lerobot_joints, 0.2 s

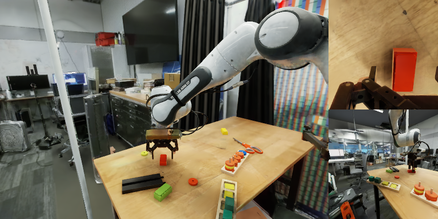R joints -24 30 23 -105 -16 133 54, 645 -27 18, 0 -1 -100, 73 68 -1, 88. Camera 135 458 436, 69 -68 -24, -71 -70 -3
{"j1.pos": -23.7, "j2.pos": 30.0, "j3.pos": 23.4, "j4.pos": -105.5, "j5.pos": -16.3, "j6.pos": 133.1, "j7.pos": 54.4, "grip.pos": 100}

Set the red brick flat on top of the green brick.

{"j1.pos": -23.8, "j2.pos": 29.5, "j3.pos": 23.5, "j4.pos": -105.8, "j5.pos": -16.2, "j6.pos": 133.1, "j7.pos": 54.3, "grip.pos": 100}
